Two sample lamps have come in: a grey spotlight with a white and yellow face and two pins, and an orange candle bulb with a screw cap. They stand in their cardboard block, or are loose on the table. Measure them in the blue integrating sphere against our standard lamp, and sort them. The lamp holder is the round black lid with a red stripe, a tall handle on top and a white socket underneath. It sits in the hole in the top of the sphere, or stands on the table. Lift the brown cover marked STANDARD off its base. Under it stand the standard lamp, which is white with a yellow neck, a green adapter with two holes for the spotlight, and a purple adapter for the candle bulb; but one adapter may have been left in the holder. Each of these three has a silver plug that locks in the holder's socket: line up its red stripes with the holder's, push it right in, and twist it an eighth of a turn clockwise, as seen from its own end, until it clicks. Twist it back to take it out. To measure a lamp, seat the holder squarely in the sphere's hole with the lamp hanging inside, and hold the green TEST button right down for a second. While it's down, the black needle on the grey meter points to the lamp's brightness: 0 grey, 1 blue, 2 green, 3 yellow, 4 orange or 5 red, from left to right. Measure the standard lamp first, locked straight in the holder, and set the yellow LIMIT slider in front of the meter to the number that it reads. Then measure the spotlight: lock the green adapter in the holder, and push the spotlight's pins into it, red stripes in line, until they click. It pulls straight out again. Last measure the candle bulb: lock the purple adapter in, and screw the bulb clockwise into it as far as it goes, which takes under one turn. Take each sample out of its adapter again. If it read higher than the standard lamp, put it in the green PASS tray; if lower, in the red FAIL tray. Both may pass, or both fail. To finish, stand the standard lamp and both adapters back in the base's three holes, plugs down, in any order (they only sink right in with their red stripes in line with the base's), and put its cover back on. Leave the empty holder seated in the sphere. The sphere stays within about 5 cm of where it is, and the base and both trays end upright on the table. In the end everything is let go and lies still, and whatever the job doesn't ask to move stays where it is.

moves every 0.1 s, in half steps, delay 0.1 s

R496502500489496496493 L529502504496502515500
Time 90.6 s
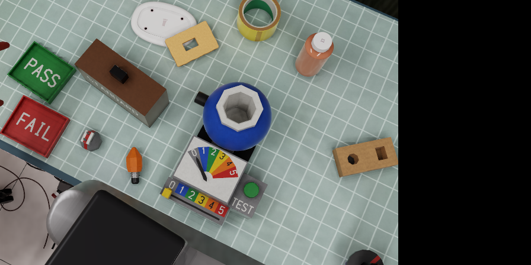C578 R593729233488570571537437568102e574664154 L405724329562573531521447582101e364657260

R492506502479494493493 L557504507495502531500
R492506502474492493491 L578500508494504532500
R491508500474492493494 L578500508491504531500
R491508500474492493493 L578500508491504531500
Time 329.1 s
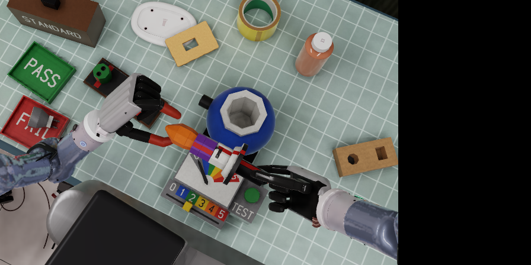C578 R525702277411504545519594529025e547615213 L487702298587494451522416549052e413695274

L470496515490498512500
L468492512478500522500
R501496506508490489490 L461488517470502526500
R500494513519482480490 L465488515470502526500e427406527
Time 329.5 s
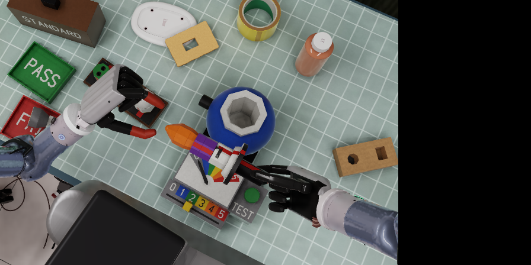C578 R525702277410505544520593530025e547614213 L482701301588498452530424558052e404686279

R498492519523482475490 L467490514471500528500e436406519
R495492518522482476490 L465486515473500527500
R497490517522480473490 L478492509484500517500
R497492517522480473490 L491498504496500506500
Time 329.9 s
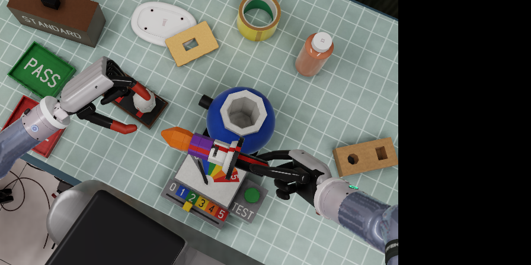C578 R525700281406517531531581550025e545611210 L475699303587505451543444571052e393669283

R497492517522482476490
R497492517522482476490
R497492517523482475490
R495490518523480475490
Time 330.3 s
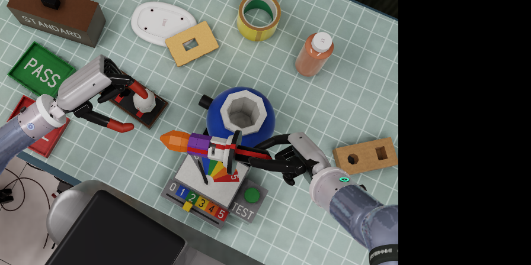C578 R525699284407528523536567565025e544608208 L475699303587505451543444571052e392667283

R497490517522480476490
R497490517523482475490
R499492516523482475490
R499492516522480476490
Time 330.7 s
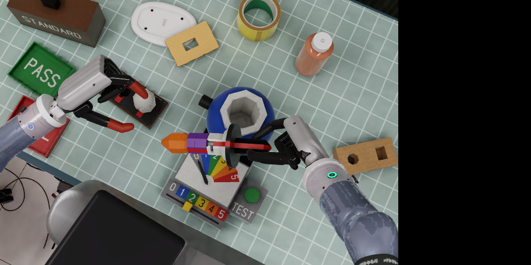C578 R524697287411544514535545582025e545607205 L475699303587505451543444571052e392667283

R500492518520480477490
R500492518520480477490
R499492516522478476490
R499492516520478477490
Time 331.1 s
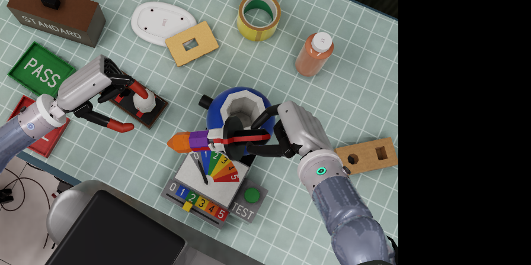C578 R524696291418556508529529591025e549609203 L475699303587505451543444571052e392667283

R500492518521478479490
R500492518520476477490
R499494516518476478490
R497494517518474478490
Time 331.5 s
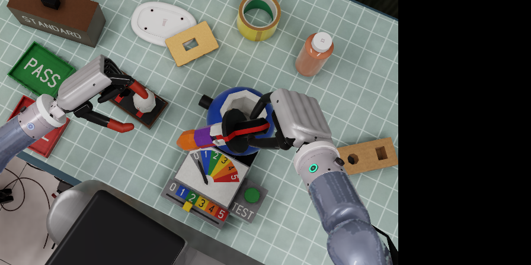C578 R524694294427569504515511598025e554612201 L475699303587505451543444571052e392667283

R500494518516474479490
R500492518516474479490
R497492517516472479490
R496494515516472479490
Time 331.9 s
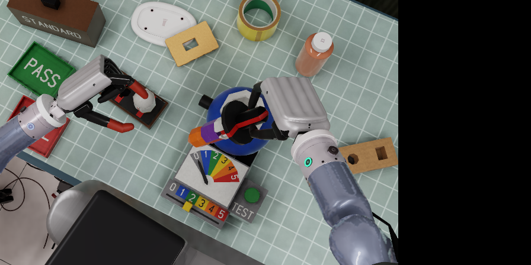C578 R524692298440580500497497600025e558617201 L475699303587505451543444571052e392667283

R496494515516472479490
R496494515514472479490
R497494517513472480490
R497494517513470480490
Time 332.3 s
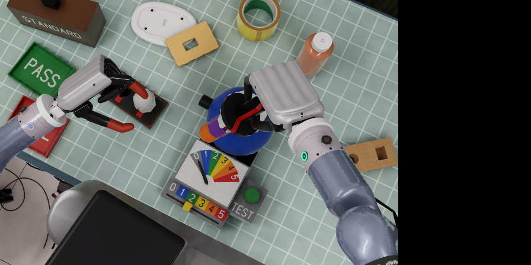C578 R523691301455589498472488595025e562622203 L475699303587505451543444571053e392667283

R496494515512470479490
R496494515512470479490
R495492516514470479490e513538513
R496492515513470480490e512540516
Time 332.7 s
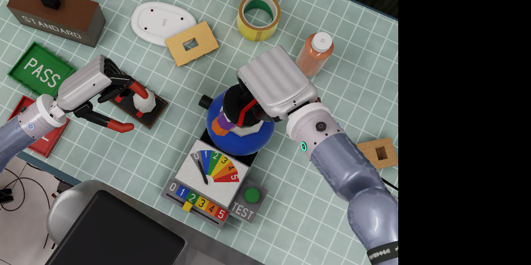C578 R523689304469595499453485587025e564627205 L475699303587505451543444571053e392667283

R500496513514470478490
R496494515512470479490
R494494514512472479490
R495492516512470479490
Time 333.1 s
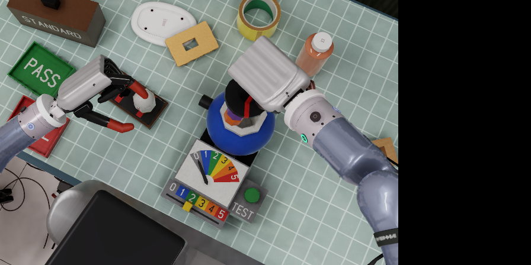C578 R523688308487599504431488571025e564633210 L475699303587505451543444571053e392667283

R495502512509478487490
R495512507504488494490
R496516502502492495490
R499514503504492494490
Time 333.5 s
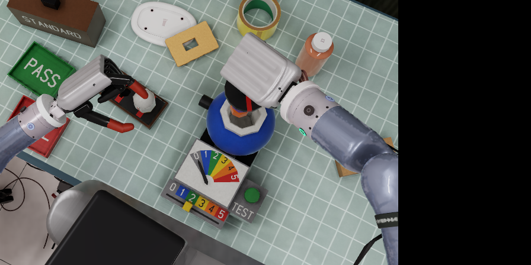C578 R523689310494600508422491562025e563637213 L475699303587505451543444571053e392667283

R497512504504492494490
R499512503503494496490
R499506503
hold
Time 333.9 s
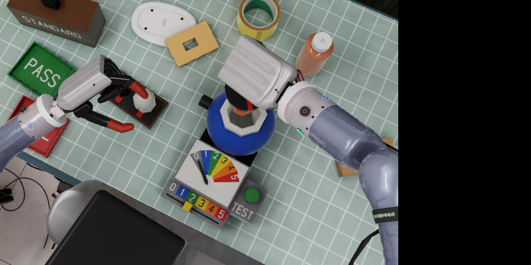C578 R522691311496599509419491559025e563638214 L475699303587505451543444571053e392667283

hold
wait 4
R508512498
R515522495
R513548496
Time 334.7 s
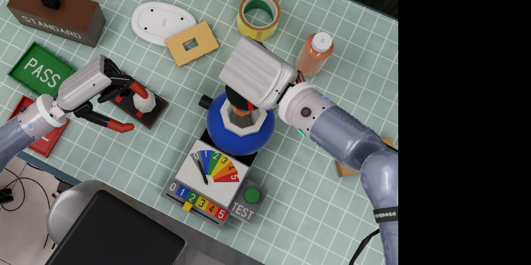C578 R524693310497599510419491558025e564641214 L475699303587505451543444571053e392667283

R504566498
R499558498
R499556498
R501566502
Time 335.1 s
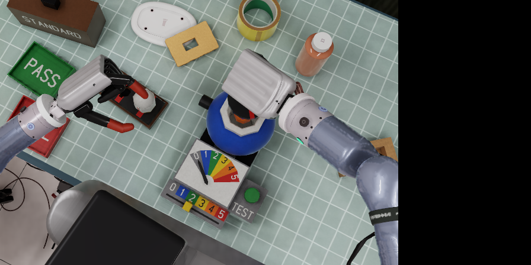C578 R525703310496599510419491558025e565647214 L475699303587505451543444571053e392667283

R499560498
R500550500
R501546502
R500546500
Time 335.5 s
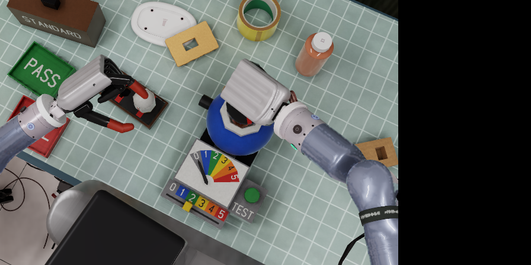C578 R525715310497599510419491558025e566654215 L475699303587505451543444571053e392667283

R500536500
R501522502
R501516502
R501516502
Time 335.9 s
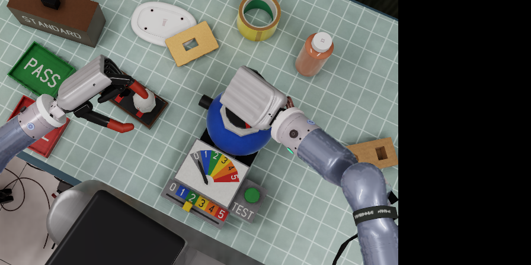C578 R525721310496599509419491558025e565659215 L475699303587505451543444571053e392667283

R500518500
R500514500
R500514500
R503514501
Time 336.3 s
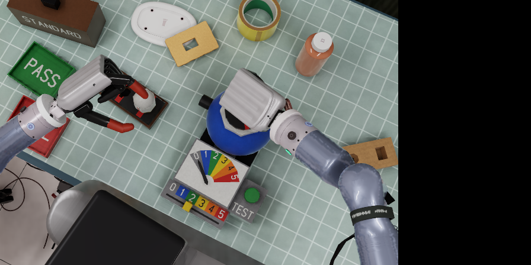C578 R524725310496599510419491558025e565661215 L475699303587505451543444571053e392667283

R503516501
R500508500
R497504499
hold
